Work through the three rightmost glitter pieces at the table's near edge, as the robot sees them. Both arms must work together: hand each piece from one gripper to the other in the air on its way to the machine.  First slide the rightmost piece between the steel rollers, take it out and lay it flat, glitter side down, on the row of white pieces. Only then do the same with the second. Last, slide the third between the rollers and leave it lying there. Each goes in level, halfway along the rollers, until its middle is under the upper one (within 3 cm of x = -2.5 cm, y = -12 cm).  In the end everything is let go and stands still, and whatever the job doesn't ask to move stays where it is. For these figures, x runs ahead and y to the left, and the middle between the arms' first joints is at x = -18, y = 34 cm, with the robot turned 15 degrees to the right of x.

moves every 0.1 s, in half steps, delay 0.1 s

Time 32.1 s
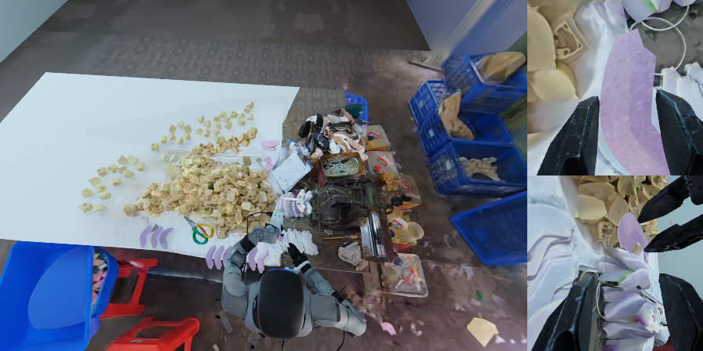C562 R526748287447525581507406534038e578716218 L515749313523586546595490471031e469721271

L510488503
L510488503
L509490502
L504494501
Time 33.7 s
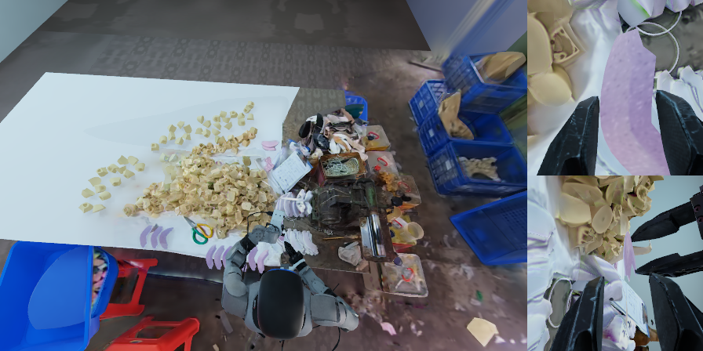C562 R521749291446512583495401511026e574721221 L516748313525585546595488471031e469720271

R486504509517498488500
R487502508514498491500
R486502509514498491500
R486502509516500492500
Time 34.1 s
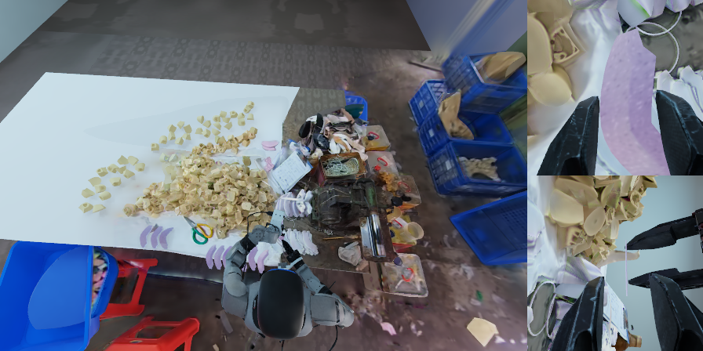C562 R519749293446506584488401500026e571723224 L516748313525585546595488471031e469720271

R488502509513500492500
R492502504508498496474
R494500501504498498474
R494500498500498500488
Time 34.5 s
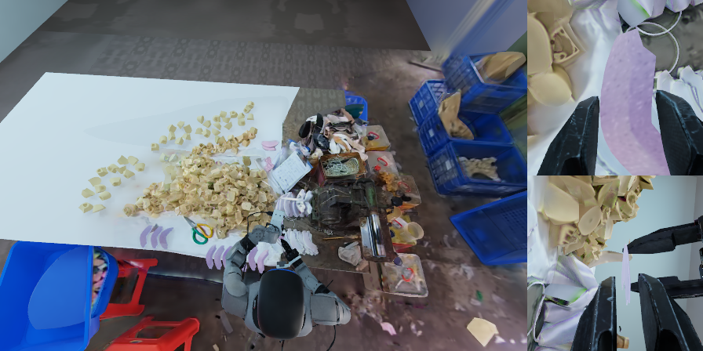C562 R518750295446503584485401493006e569725225 L516748313525585546595488471031e469720271

R494500498
R494500498
R494500498
R494500498
R494500498
R496500499
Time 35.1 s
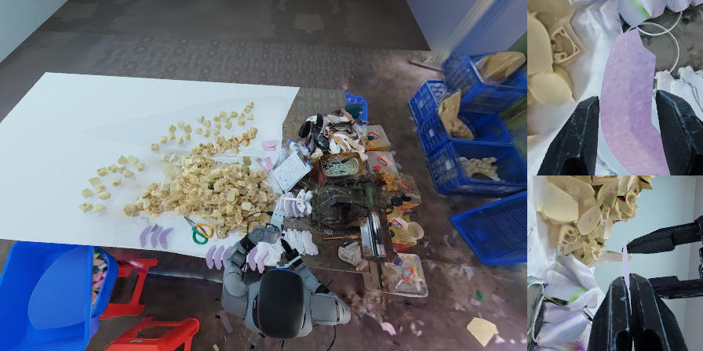C562 R518750295446503584484401493001e569725225 L516748313524585546595488471031e469720271

hold
hold
L500494500500500500514
L500486500500500500510
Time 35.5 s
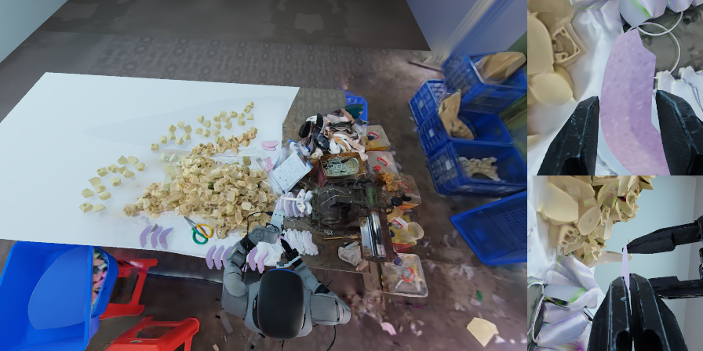C562 R518750295446503584484401493001e569725225 L516748313524585546595489471032e469720271

L496476505506502495514
R506498502 L488474509514500491508
R506498502 L484472511521500488505
R504498501 L484482511516500492500
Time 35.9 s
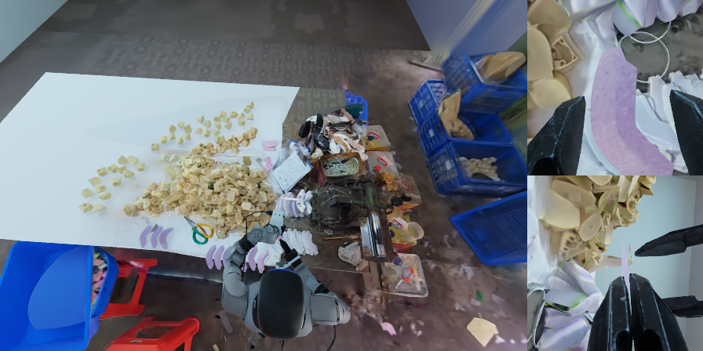C562 R517750294444503583485401494001e569725226 L516744313529582550594486469048e468720271

R504498501 L491490508510498497500
L495500504e505508494
L494504501
L492506501
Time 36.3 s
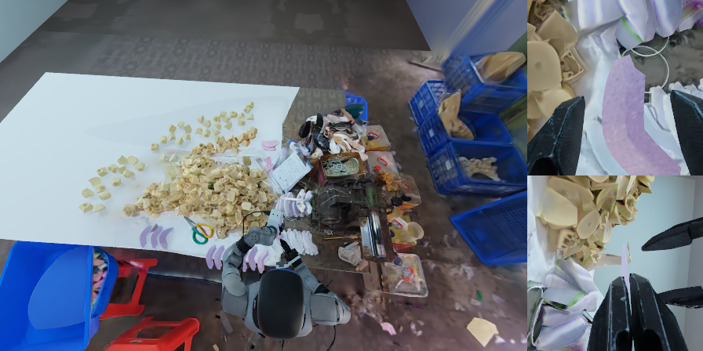C562 R517749294445503583485401493001e569725225 L515741314531578554594485469048e466721270

L492506501
L494504501
L497502500
hold
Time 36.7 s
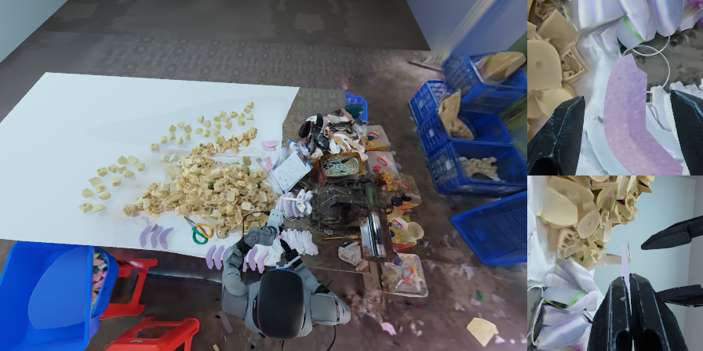C562 R517749294445503583485401493001e569725225 L515742314530578555594485469048e467722269

hold
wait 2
R520498500499516502499
R541496498496532505499
R561486498498542506499
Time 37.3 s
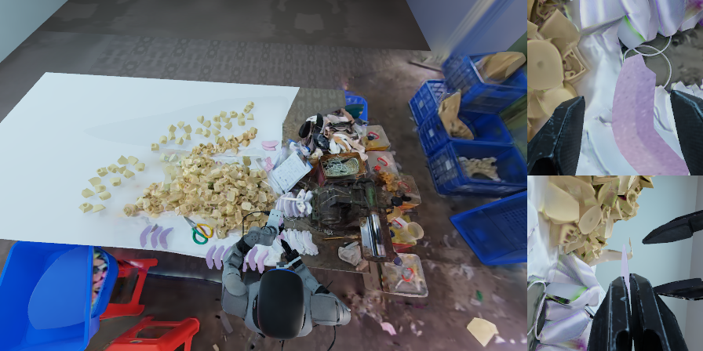C562 R520750294450504586485401495001e569724223 L515742314530578555594485469048e467722269

R566476499500542507499
R571466499500542507499
R574462498500542507499
R550472500501528506499
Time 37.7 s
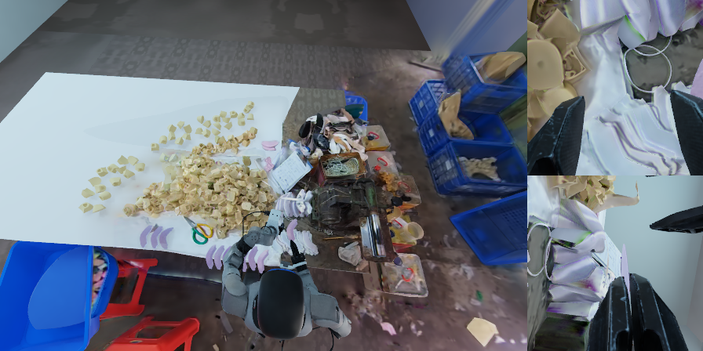C562 R532746293473504596489401501001e568723215 L515742314530578555594486469048e467722269

R551470498502526504499
R559466494499528504499
R549470494499522504499
R552466497502524504499
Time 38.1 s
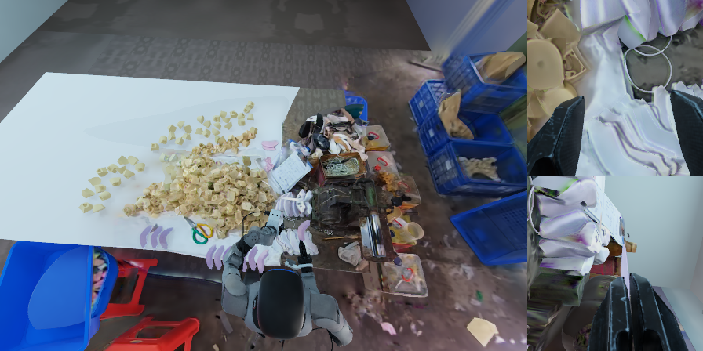C562 R542741292491503599492400503001e567721210 L515742314530578555594486469048e467722269

R562460494502528504499
R576452492501534506499
R578446493501534506499
R578444493502534504499
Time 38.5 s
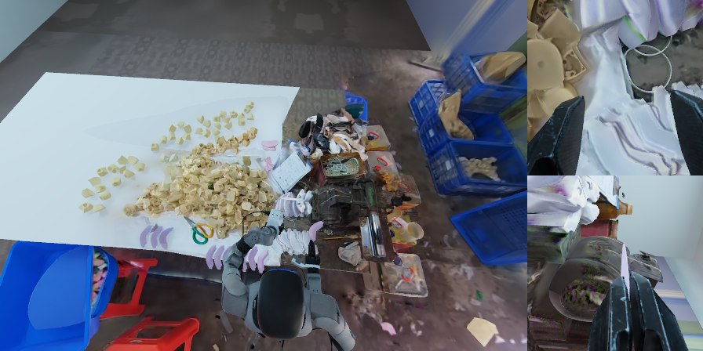C562 R553734292508503600495400503001e568719207 L514742314530578555594486469048e467722269

R578444493503534502499
R578442496503534502499
R578440496504536501499
R577440498504538501499
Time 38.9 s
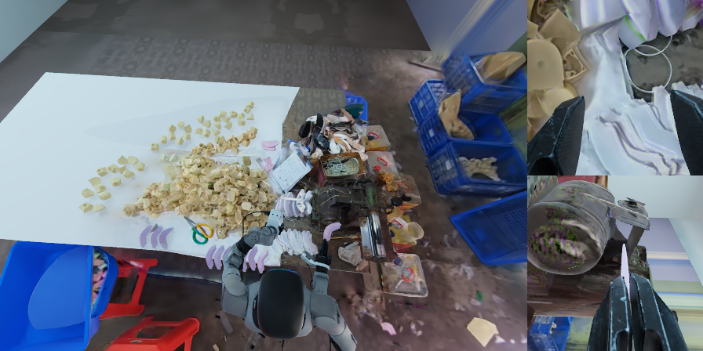C562 R566725291528503596499400504001e568718205 L514742314530578555594486469048e467722269

R577440501507540500499
R552458501506528499499
R527478498502514497499
R508492496
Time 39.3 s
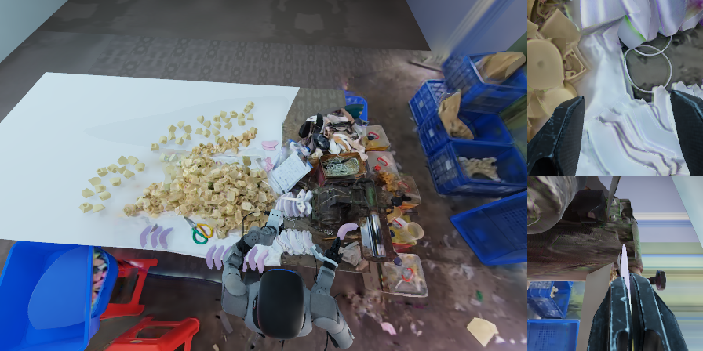C562 R577717291546502589501400501001e568720209 L514742314530578555594486469048e467722269

R502494497
R502496497
R501496498
R501496498
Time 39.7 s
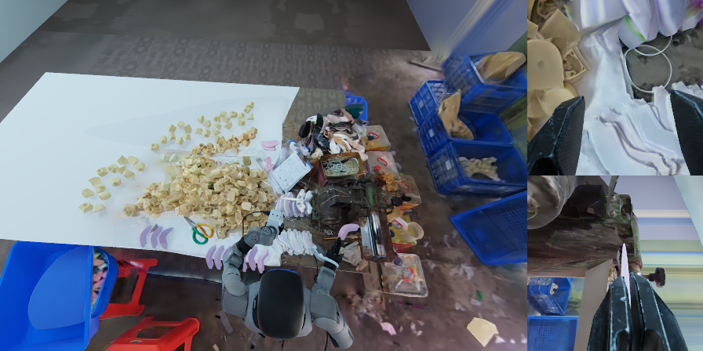C562 R578717291547502588501400501001e567720208 L514742314530578555594486469048e467722269

hold
hold
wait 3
R521502496501510496499
R542506491500520490499
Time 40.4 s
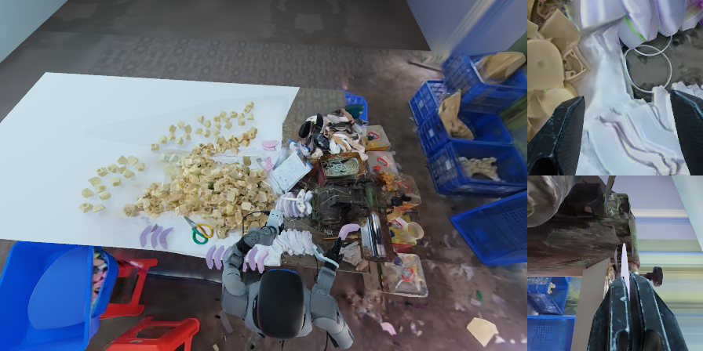C562 R578716291547500588500400501001e567720208 L514742314530578555594486469048e467722269

R552510487500526487499
R551512488499526484499
R548512489500526487499
R546510489500524490499
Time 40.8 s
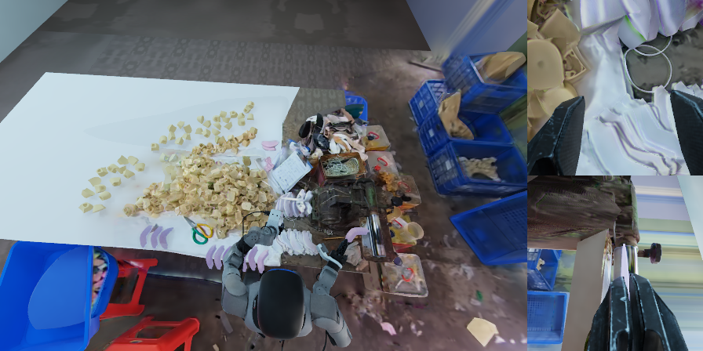C562 R586717289559496581492400501001e566722210 L514742314530578555594486469048e467722269

R545504496502524494499
R547498500502524497499
R549494504504524498500
R542494507502520497500
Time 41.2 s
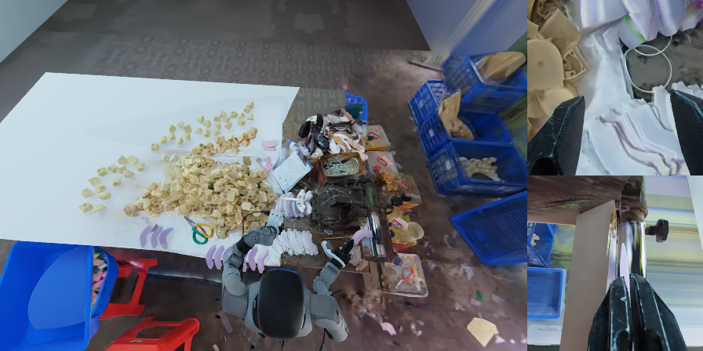C562 R594719289569495572490401502001e566724213 L514742314530578555594486469048e467722269

R537494508504518498500
R525494504502512497500
R520492500503508500500
R518492499502504501500
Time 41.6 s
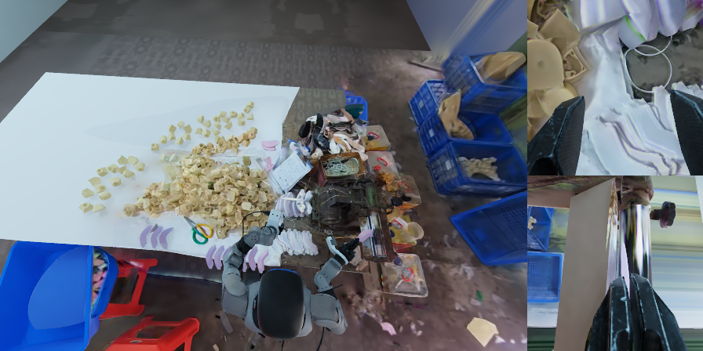C562 R599718290575494566490401502001e566725218 L514742314530578555594486469048e467722269

R519492502502502504500
R518490503
R516490505502502504500
R510496503
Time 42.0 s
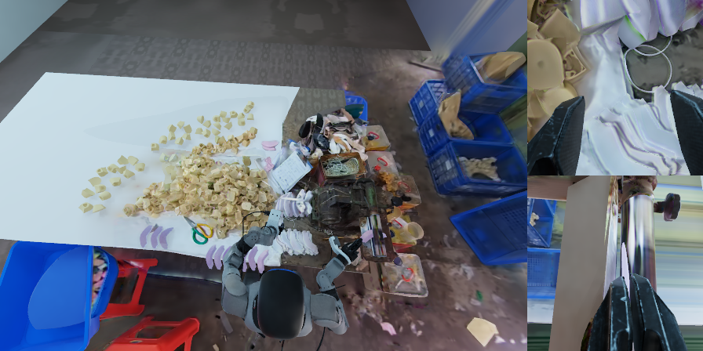C562 R602718290576495565492400502001e567725218 L514742314530578555594486469048e467722269

R505500504
hold
hold
hold
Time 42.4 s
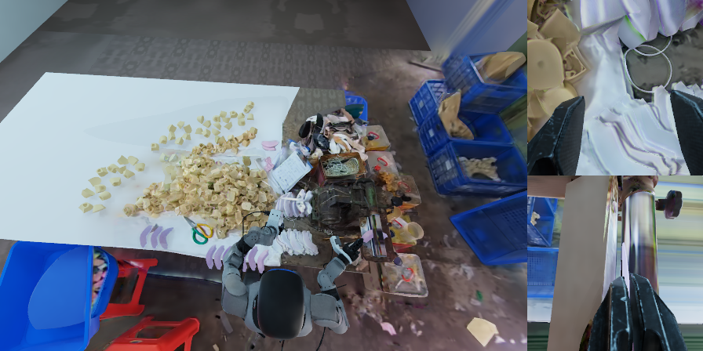C562 R603718290577495564492400502001e567724218 L514742314530578555594486469048e467722269

hold
hold
hold
hold
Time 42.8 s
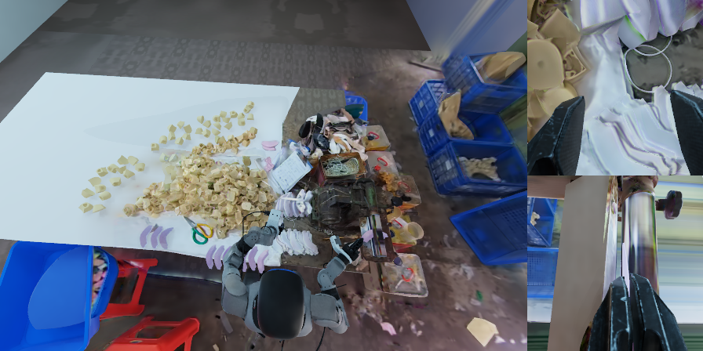C562 R603718290577495564493400502001e567724218 L514742314530578555594486469048e467722269

R490502497500496500500 L500502497
R476504495500492497500 L496504495500502500500
R468504493500488497500 L498504493
R464504495500488497500 L498500493502506501500
R462504494500488497500 L496502495
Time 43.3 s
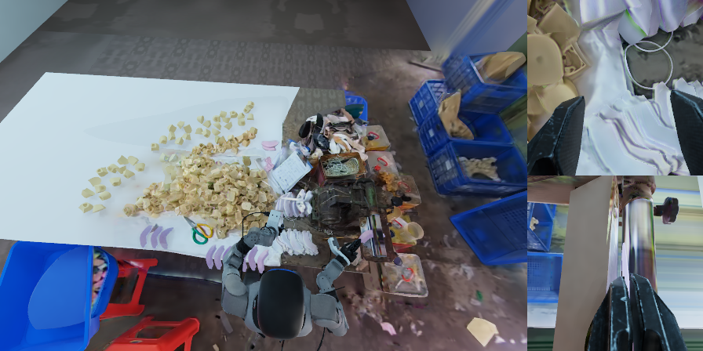C562 R600718289575495566491400502001e567724216 L514743314530579554594485469048e466722269

R462506494498488496500 L496502492
R474504495500490497500 L499502494
R473500500500488500500 L496500495502504501500
R468498503499484504500 L495502494
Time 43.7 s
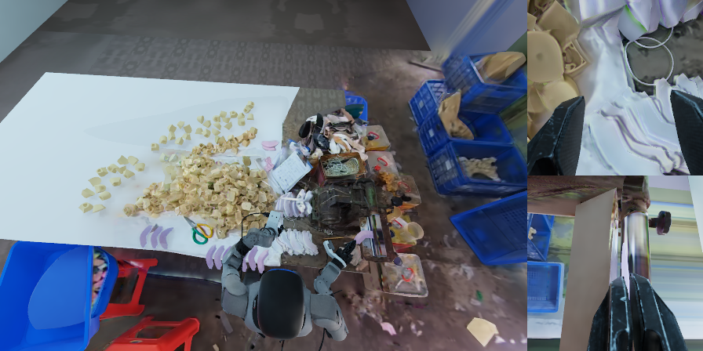C562 R595719288570493571489401502001e565724213 L514743313531579554593486467048e465723268

R462496504499482504499 L494504491502506501500e502508491
R459496504499480504500 L497504490e503510490
R459496504499480504500 L495502494
R461494506498480506500 L498500493502504501500
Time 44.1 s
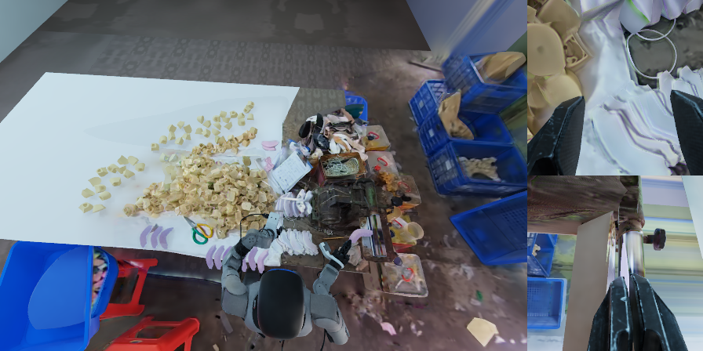C562 R589719289563495578491400501001e566723210 L513744311531579553593487465048e465724267

R462494507497480510500 L496502492
R462494507498480513500 L496504489500506503500
R462494507498482513500 L493504490
R469498504497486510500 L496502492
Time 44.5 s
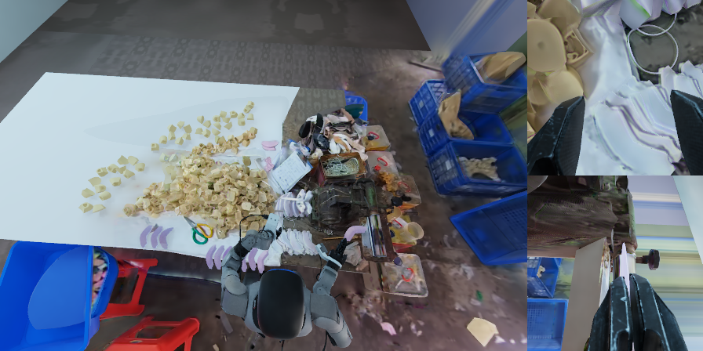C562 R583716290554497584495400500001e567721209 L512745310531579553592488464048e464724266

R472508497500488520500 L497506488502506501500
R473516490504490531500 L493508482500508503500
R476516489504492531500 L494508485500506503500
R474518488506492535500 L494508485500506503500
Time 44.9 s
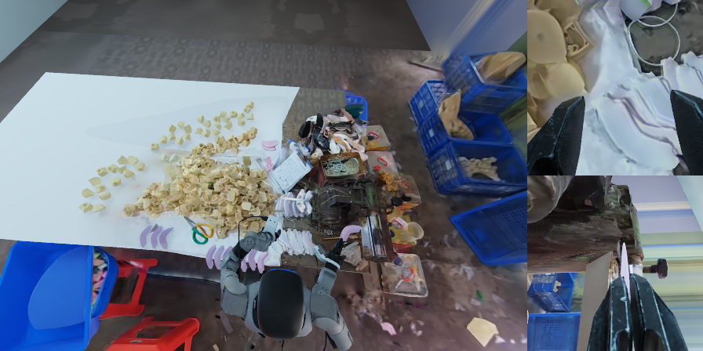C562 R579717290549501587507400498001e566720207 L511746308531579552592489462048e463725264

R471520488507490540500 L493510482500508503500
R477518490505492534499 L494506485502506501500
R476516492506492535499 L495506484502506501500
R476518489506492539499 L493508482500506503500
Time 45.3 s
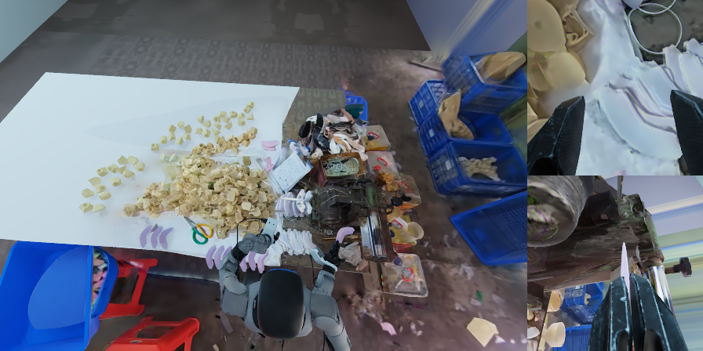C562 R576719288544506590526404494001e564719203 L510747306532580551591490459048e461725263

R471524488507492548499e467492470 L490512480502508504500
R472522491507492550499e464492471 L490512477502508504500
R472522494509492552499 L490512477500508503500
R472522494507490550499 L491510478500508503500
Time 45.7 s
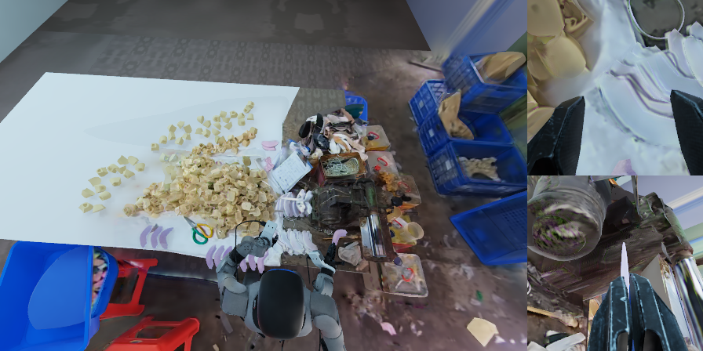C562 R572722286539513591547412492001e560718199 L508749303532580551590491457048e460726260

R472524494507492550499 L491512478499508504500
R475524494506492552499 L490512477499508504500
R476526495506494552499 L491514476499508504500
R476528495505494554499e472496487 L491514476499508504500
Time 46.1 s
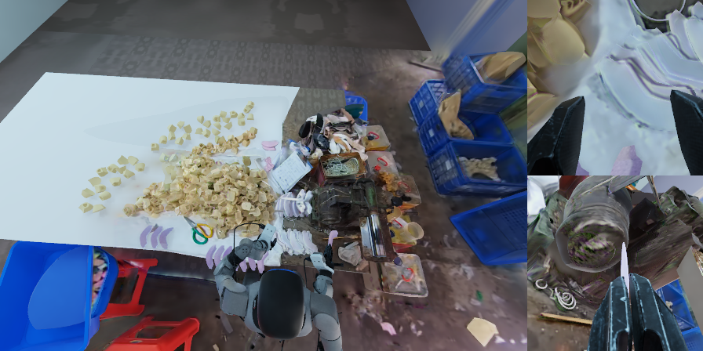C562 R569726286530518594573432490001e556717196 L506751299533581549588493453048e457727258

R476530495503494552499 L491512476500508503500
R478530496502494554499 L490512477500508503500
R477530498500494553499 L490512477499506504500
R478530499500494553499 L490512477499506504500
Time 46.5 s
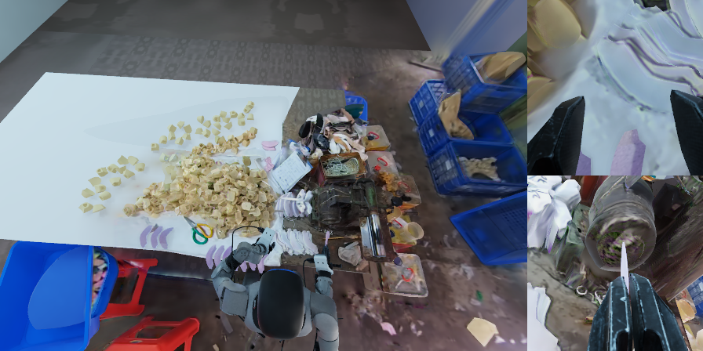C562 R566730285522523595589456490001e553717195 L505753296533582547586494450048e455727255

R478530499500496553499 L491514476499506504500
R480528500501496556499 L491516476499508504500
R480528500499496554499 L491514476499508504500
R482528501499496554499 L489514474496506505500
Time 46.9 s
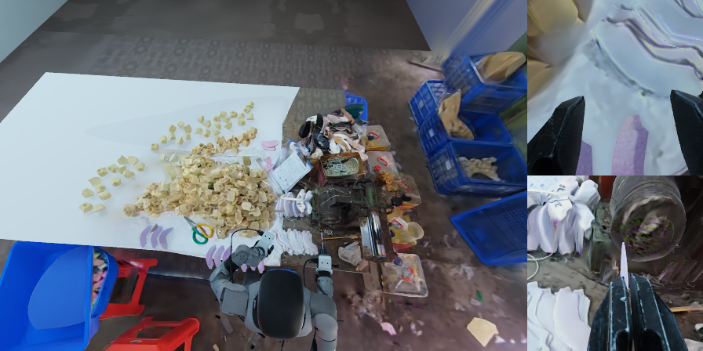C562 R564735286513528595598484492001e551718196 L503755292532583546585496448048e454728252

R482530501496498555499 L491516476496506505500
R482532501496498555499 L492516474496506505500
R483532500495498554499 L489516474496506505500e481492488
R483532500495498554499 L490516473496506505500e480492490
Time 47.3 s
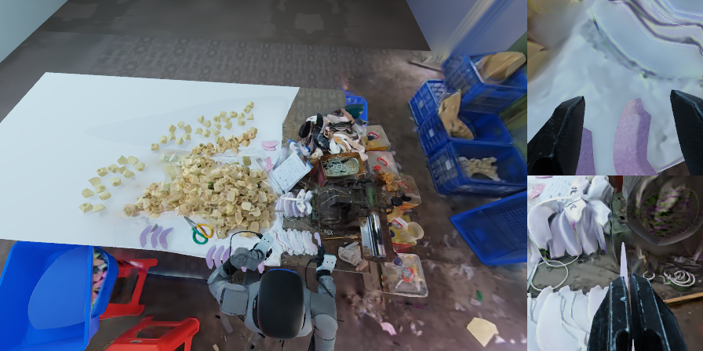C562 R563740287504531595599513492001e550720198 L501758289531584544584497445048e452728249

R483530502494498555499 L492516474498506503500
R483530502494498555499e513508512 L496516472496506502500
R483530502492498557499e515508514 L494516475496504505500
R483532502491496556499 L494518475495504504500
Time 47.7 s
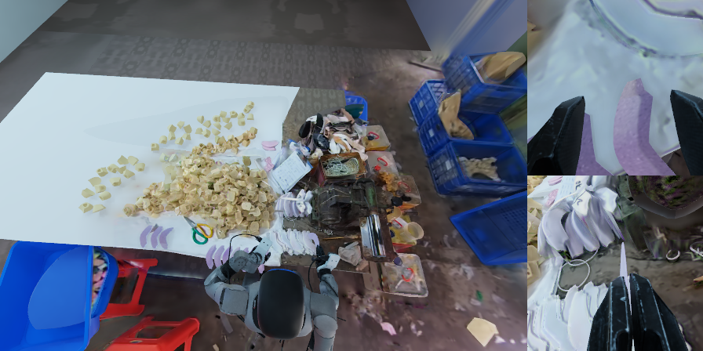C562 R562745288494534594591541491001e551722201 L500760285530585542582499443048e449727248

R482530504491498556499 L492518474494504505500
R483530502490498553499 L492518474494504505500
R486520499492498537499 L496514479496504505500
R486518499492498534499 L494514481496504505500
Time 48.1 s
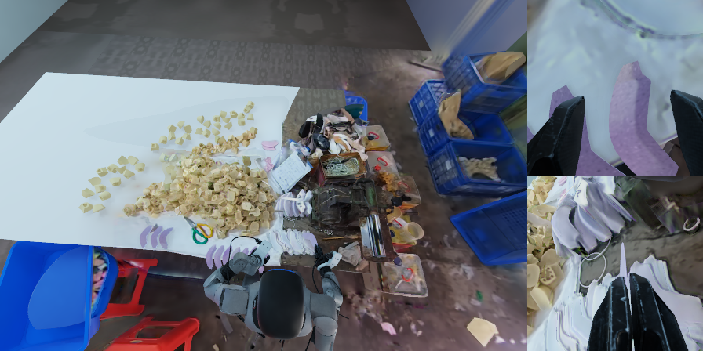C562 R561750289485536592576564488001e553724204 L499763282529587540582499443048e449727246

R487516500494498535499 L494516481494504505500
R486516502494498535499 L497516480492502504500
R487516500492498534499 L496518479491502506500
R487514500493498532499 L494518481492502507500
